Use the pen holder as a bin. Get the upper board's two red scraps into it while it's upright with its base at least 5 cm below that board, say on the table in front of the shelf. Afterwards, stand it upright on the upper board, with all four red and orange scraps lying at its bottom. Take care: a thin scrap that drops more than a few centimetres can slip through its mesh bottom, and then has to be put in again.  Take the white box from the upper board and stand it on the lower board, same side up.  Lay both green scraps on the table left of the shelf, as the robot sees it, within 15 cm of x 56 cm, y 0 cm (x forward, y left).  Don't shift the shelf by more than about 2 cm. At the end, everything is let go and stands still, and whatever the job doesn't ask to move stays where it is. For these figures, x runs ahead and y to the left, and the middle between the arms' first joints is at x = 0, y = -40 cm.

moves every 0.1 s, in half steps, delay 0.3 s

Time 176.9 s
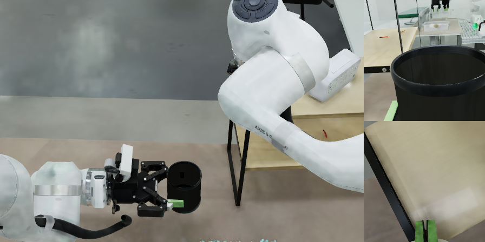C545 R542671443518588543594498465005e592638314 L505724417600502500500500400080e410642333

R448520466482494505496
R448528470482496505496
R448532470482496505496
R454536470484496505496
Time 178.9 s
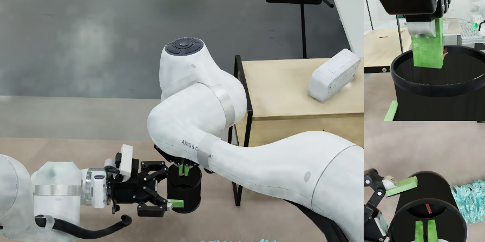C545 R502712419501600500598499479005e576645325 L505724417600502500500500400080e410642333

R500516500
R500512498
R500514498
R500514498
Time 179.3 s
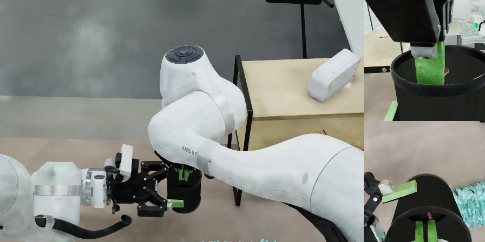C545 R502716419501600500598499479005e576645324 L505724417600502500500500400080e410642333

R500512498
R500506498
hold
hold
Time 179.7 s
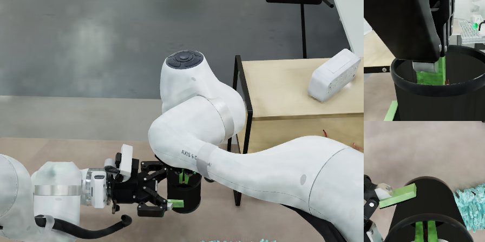C545 R502719419501600500598499479005e576645324 L505724417600502500500500400080e410642333

hold
hold
hold
hold
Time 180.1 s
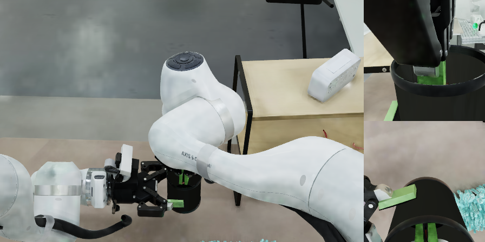C545 R502720419500600500598500479005e576645324 L505724417600502500500500400080e410642333

hold
R500500500500500500514
R500498500500500500510
R500498502500500500509
R500498502500500500506
R500450500
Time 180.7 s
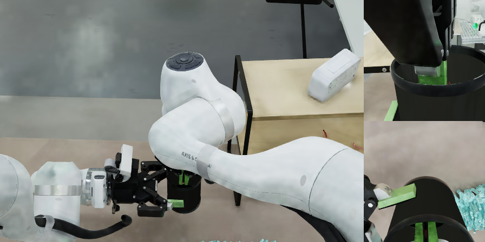C545 R502720419501600500598500479008e577645324 L505724417600502500500500400080e410642333

R500402500
R528404503510502496540
R554450507520504491540
R568504507528504491538
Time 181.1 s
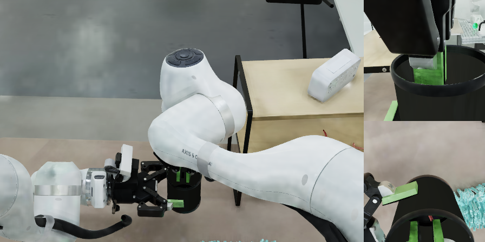C545 R502710419500600501598500479015e578644323 L505724417600502500500500400080e410642333

R566512505528504493528
R570514505530504491520
R571516509530504491511
R566516507530504491500
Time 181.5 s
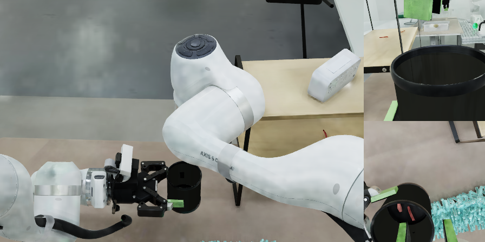C545 R513704420506599516597498476041e585641317 L505724417600502500500500400080e410642333

R568514507528504491500
R569512509530504491500
R568512507530504493500
R570512507530504493500
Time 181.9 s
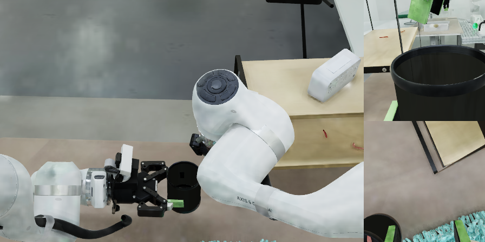C545 R529707422515591538596496472057e598637306 L505724417600502500500500400080e410642333

R570510507530504491500
R569510509530506491500
R568512507530506491500
R569510509530504491500
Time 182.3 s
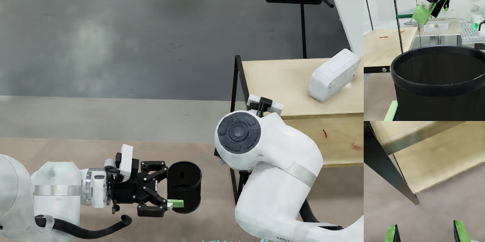C545 R544709424522580556595496469057e607636298 L505724417600502500500500400080e410642333

R569510509530504491500
R569510509530504491500
R569510509530504491500
R569508509526504493500
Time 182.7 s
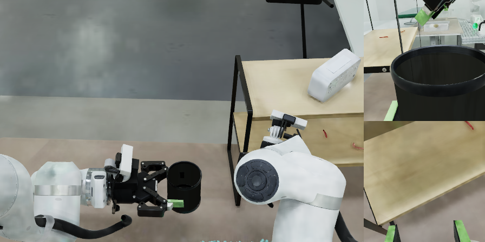C545 R556711425528567569594497465057e611636292 L505724417600502500500500400080e410642333

R569508509524504493500
R569508513522502493500
R569510513520502495500
R569510513516502497500
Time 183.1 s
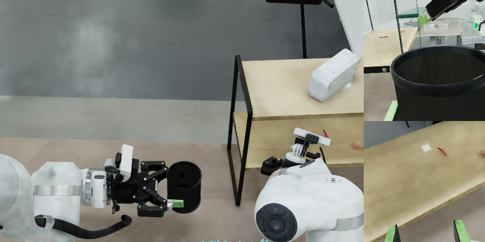C545 R572713427535549580592498461057e613637286 L505724417600502500500500400080e410642333

R567506515512502495500
R567508517508502498500
R567510519
R565512521
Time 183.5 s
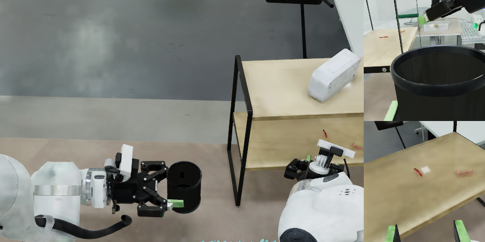C545 R585715429538538584591499460057e614637284 L505724417600502500500500400080e410642333

R565512523
R539506516
R529506525504500498500
R525508529508500496500
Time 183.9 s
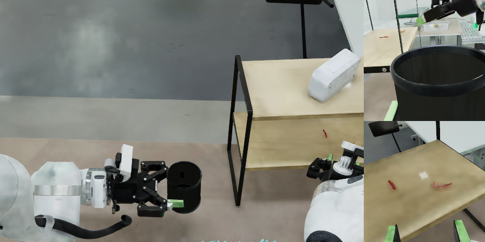C545 R599718432538536585591500459057e614637285 L505724417600502500500500400080e410642333

R534512534508500496500
R519506521
R511500517504500500500
R511504519506500498500
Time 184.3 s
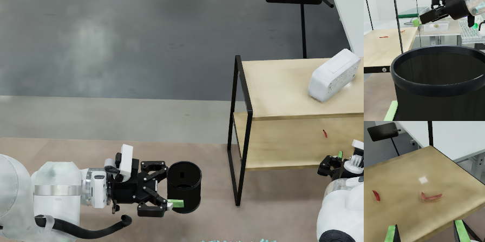C545 R605720436539533586591499459057e613637289 L505724417600502500500500400080e410642333

R513506523506500498500
R509504522
R507500518504502498500
R509502516
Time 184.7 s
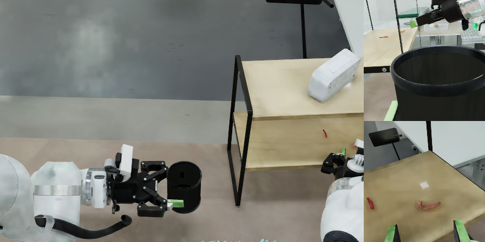C545 R608722440539529587592500460057e612636293 L505724417600502500500500400080e410642333

R507506516504500498500
R507502518504500498500
R507498512
R504498506
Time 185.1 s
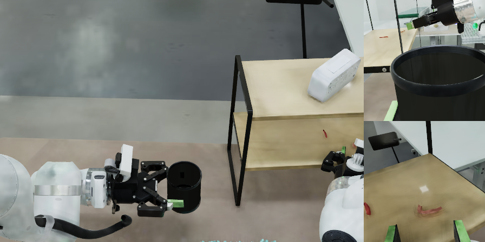C545 R609722442539528588591500459057e610636297 L505724417600502500500500400080e410642333

R502496502
R504496502
R504496502
R504498502
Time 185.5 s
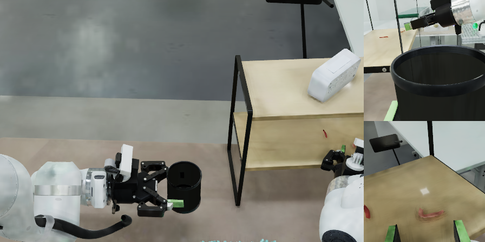C545 R610722444539526588591500459057e609636300 L505724417600502500500500400080e410642333

R504498502
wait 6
R511506519
R520510535
R518512535
R509510526
R509506518
R511508519
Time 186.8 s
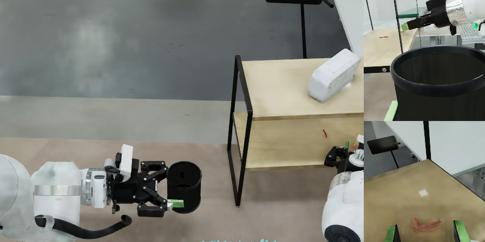C545 R613724448540526588591499459057e608636303 L505724417600502500500500400080e410642333

R509506518
R504504510
R504504508
R504506510
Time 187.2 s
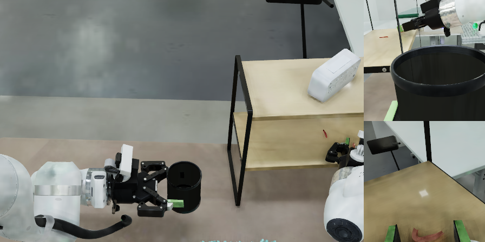C545 R615725453540526588591499459057e606637308 L505724417600502500500500400080e410642333

R505508514
R502506510
R502504504
hold
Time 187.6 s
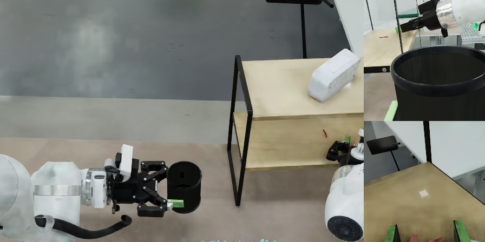C545 R616726455540526588591499459057e606637310 L505724417600502500500500400080e410642333

R500502500500500502460
R500502500500500502460
R500502500500500500460
R500502500500500500460
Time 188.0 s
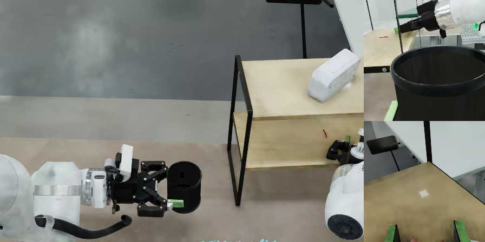C545 R616726455540526588591500459053e605637311 L505724417600502500500500400080e410642333

R500504500500500500467
R500504500500500500469
R500504498500500500469
R498504498500500500469
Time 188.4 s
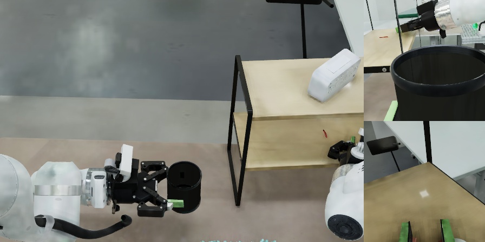C545 R616726455540526588591500459032e605637311 L505724417600502500500500400080e410642333

hold
hold
hold
hold
hold
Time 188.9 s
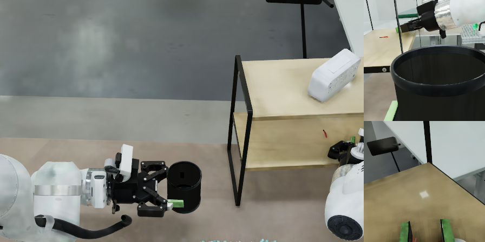C545 R616726455540525588591500459032e606637309 L505724417600502500500500400080e410642331

hold
R489492475 L500500500512500507490
R480480451 L500500500523500517490
R475472433496500500490 L502498498527500521490
R479468437 L502500498527500519490
R475474443492500504490 L500506498525500517490
R473478441488500505490 L500504498525500519490
R461476450486496505490 L500500498527500519490
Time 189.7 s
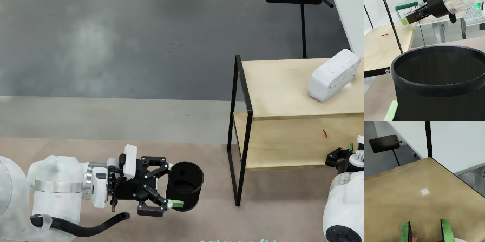C545 R611723446539527588592500460032e609636301 L505724417599513501499516401080e408641328

R454478458486492505490 L500500498527500519490
R443484473486488505490 L500504498525500519490
R441484479488488505490 L500504498525500519490
R437486481488486505490 L500502498515500511490
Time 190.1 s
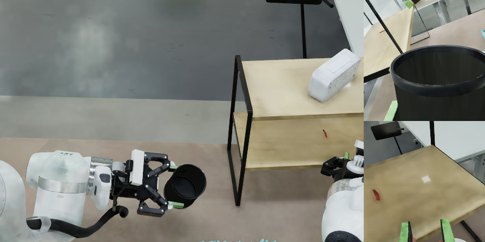C545 R604720435535535587593500462032e615637288 L505724417596526505495535407080e407639322

R437486481486486505490
R439484483486486505490
R439484483488486503490
R437486481488486505490
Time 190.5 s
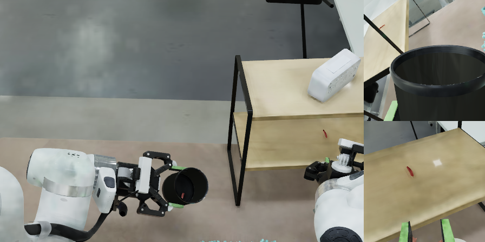C545 R590718430525545586596500472032e617638282 L505724417593535509491547412080e406638318

R437484481488486505490
R439482481488486505490
R437484483488486505490
R437484483488484505490
